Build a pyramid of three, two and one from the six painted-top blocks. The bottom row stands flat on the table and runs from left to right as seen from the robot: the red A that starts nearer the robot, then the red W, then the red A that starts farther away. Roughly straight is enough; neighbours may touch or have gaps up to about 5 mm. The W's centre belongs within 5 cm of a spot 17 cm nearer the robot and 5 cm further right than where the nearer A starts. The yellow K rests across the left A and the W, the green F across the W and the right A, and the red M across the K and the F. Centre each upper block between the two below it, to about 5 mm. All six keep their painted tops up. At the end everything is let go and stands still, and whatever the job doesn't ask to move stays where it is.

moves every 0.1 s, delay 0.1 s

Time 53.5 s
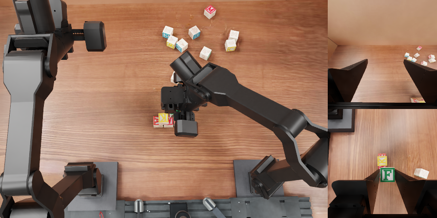C572 R504698313458591499498500600030 L442644351499565576600500501087

hold
hold
hold
hold
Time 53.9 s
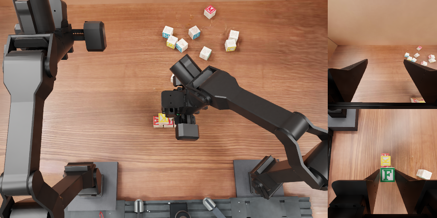C572 R504698311458591498496500600030 L442644351499565576600500501087

R501504500
R500508501501500501500
R500512501
R500514500
R500515499
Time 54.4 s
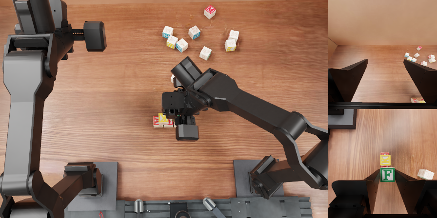C572 R504701312458591499497499600030 L442644351499565576600500501087

R499515499
R498513500
R497510500
R499507500
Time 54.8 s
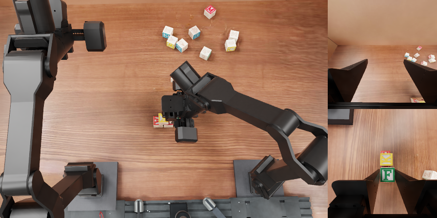C572 R504707312458591499496499600030 L442644351499565576600500501087

R499506500
R500504500
R500503500
R500501500499500500514
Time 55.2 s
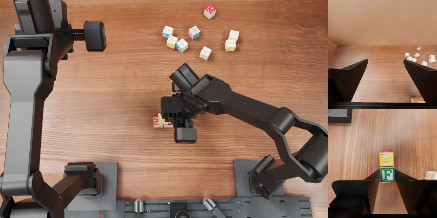C572 R504709312458591499496499600030 L442644351499565576600500501087

R500501499499500500514
R500500500500500500509
hold
hold
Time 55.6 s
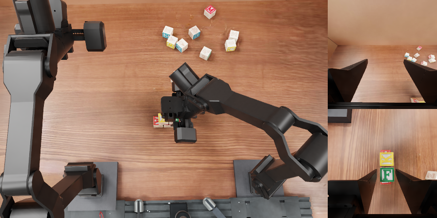C572 R504709312458591499496500600043 L442644351499565576600500501087

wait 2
R500492500
R501484499
R500477501500500500506
R501476502500500500506
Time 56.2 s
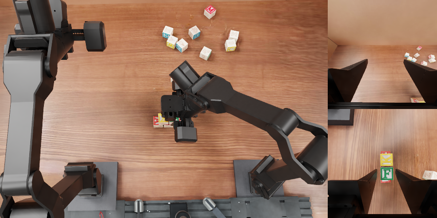C572 R504705312458591499496500600045 L442644351499565576600500501087

R502475507
R504476510
R502484507
R501494502
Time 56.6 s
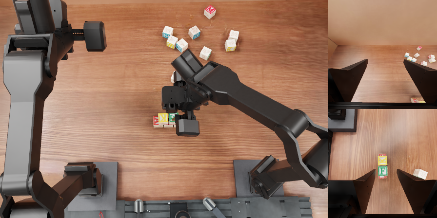C572 R504697314458591499497500600050 L442644351499565576600500501087

hold
hold
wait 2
R499500505500501500500
R497497520501505501500
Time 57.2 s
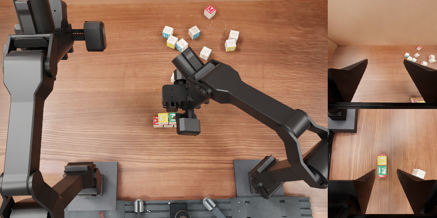C572 R505695315458591499496500600050 L442644351499565576600500501087

R496496540501511502500
R497495561501517504500
R502496578502521505500
R510499590502523506500
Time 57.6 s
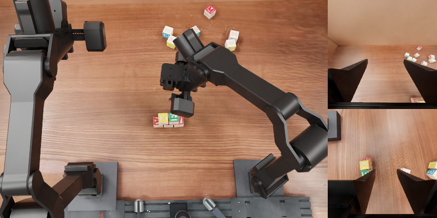C572 R503694333455589507513499599050 L442644351499565576600500501087

R520503598503525506500
R531507602503527506500
R543511601503527506500
R553514595503526506500
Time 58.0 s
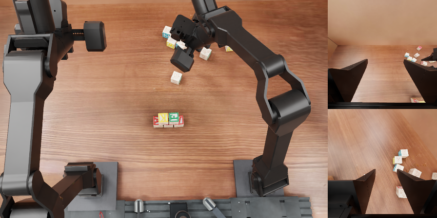C572 R511696372454585527547498588050 L442644351499565576600500501087

R558518583503524506500
R559518570504521505500
R554517555503518504500
R543514539502514503500
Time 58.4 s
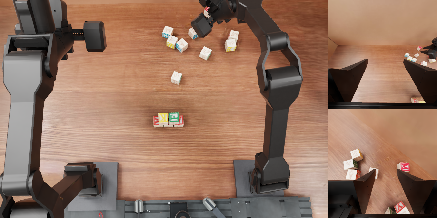C572 R531703401459581543571499570050 L442644351499565576600500501087

R526509522501508502500
R510504508501503501500
R502500502
hold
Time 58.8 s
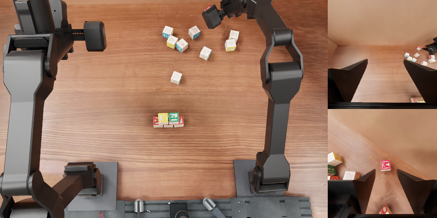C572 R543707412463579549580500560050 L442644351499565576600500501087

hold
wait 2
R499502502
R498504504
R496509506
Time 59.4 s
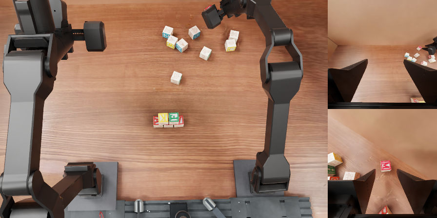C572 R542708413463578550580500560050 L442644351499565576600500501087

R495511508
R494512508
R496511508
R495511508
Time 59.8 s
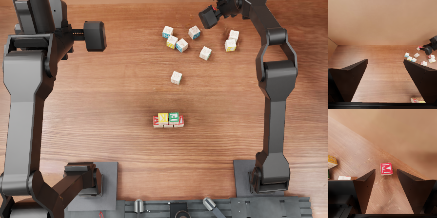C572 R540712415463578549580500560050 L442644351499565576600500501087

R495511507
R496508505
R498506504
R499503503500500500495
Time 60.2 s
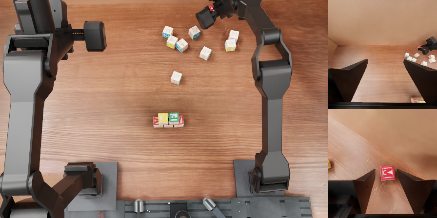C572 R538715417463578549580500561050 L442644351499565576600500501087

R500502501500500500495
R500501499500500500492
R500501499500500500492
R500499500500500500492
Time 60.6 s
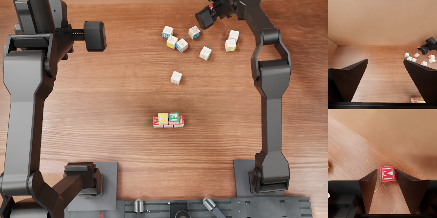C572 R538716418463578549580500561041 L442644351499565576600500501087

R500500500500500500492
R500500500500500500495
R500501500500500500492
R500500500500500500495
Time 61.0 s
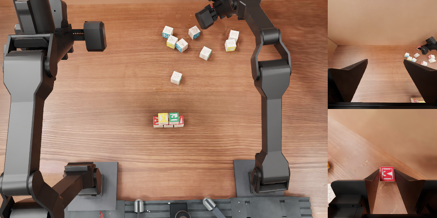C572 R538716418463578550580500561031 L442644351499565576600500501087

R500501500499500500495
R500492500500500500506
R500485500
R499478499
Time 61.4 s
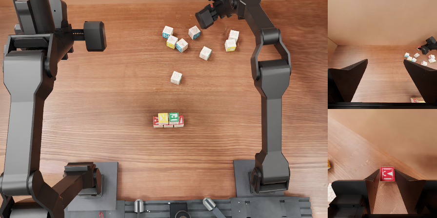C572 R538715418463579549580500561030 L442644351499565576600500501087

R499475498
R498475493
R496475489
R497485493
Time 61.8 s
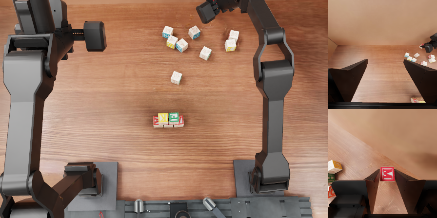C572 R538705416463578550580500560030 L442644351499565576600500501087

R499495497
hold
hold
hold
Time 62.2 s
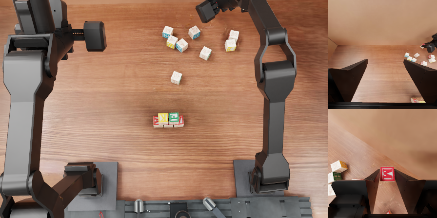C572 R537703415463579549580500560030 L442644351499565576600500501087

hold
R496498498
R488496491499497500500
R477492481499493499500
R468489470499489498500
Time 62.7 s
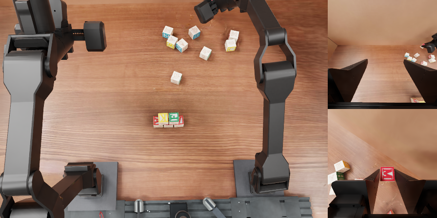C572 R534701413462579548578500562030 L442644351499565576600500501087

R460486459499486498500
R456485449499484498500
R455486439498482498500
R457488429498480498500
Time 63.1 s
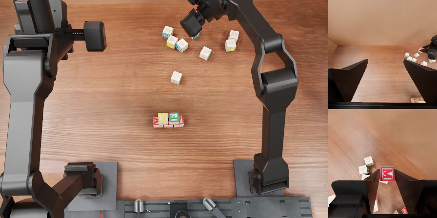C572 R519695395455581539564499576030 L442644351499565576600500501087

R461489422499479497500
R466492417499479497500
R472496414499479498500
R480499414499479498500
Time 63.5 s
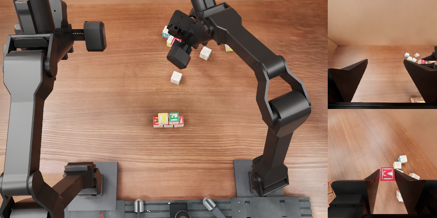C572 R504691363449583523540499592030 L442644351499565576600500501087

R488503417498479498500
R494506422499481498500
R500508430499483499500
R503509440499485499500
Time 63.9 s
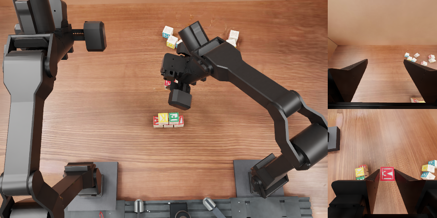C572 R501691330446584507513499599030 L442644351499565576600500501087

R504508452500488499500
R505507465500491499500
R504504479500495499500
R502501492
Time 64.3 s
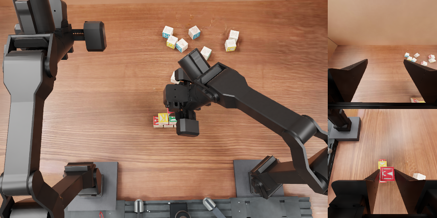C572 R502694314447584499498500600030 L442644351499565576600500501087

R500501498
hold
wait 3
R498502500500500501500
R496503500
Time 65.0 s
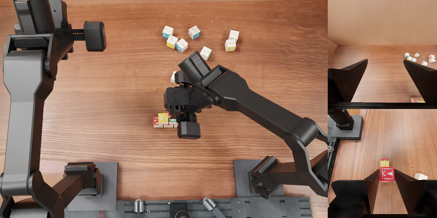C572 R503694312447585499496499600030 L442644351499565576600500501087

R493508499500499502500
R490510499499499503500
R493507499
R496506499500500500500
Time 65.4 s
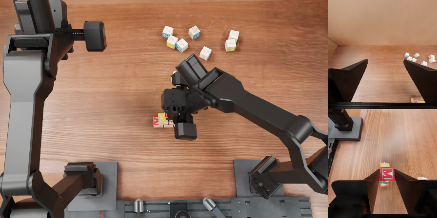C572 R500696312444583498496499600030 L442644351499565576600500501087

R498507500500500498500
R499508500
R499505500
R500503500500500501500
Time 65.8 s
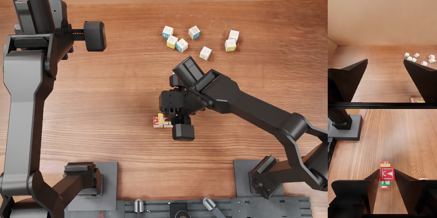C572 R499699312445584498495500600030 L442644351499565576600500501087

R500502500500500502500
R500502500500500501514
R500501499500500501514
R500500499500500500509
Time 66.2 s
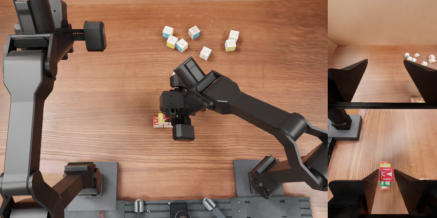C572 R499700312444583498496499600041 L442644351499565576600500501087

hold
hold
hold
hold
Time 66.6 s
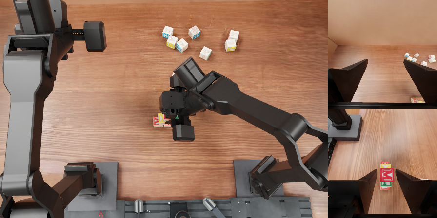C572 R499700311444583498496499600044 L442644351499565576600500501087

R500492500
R500484500
R504476501500500498500
R509472501500500496500
R521470500500500495500
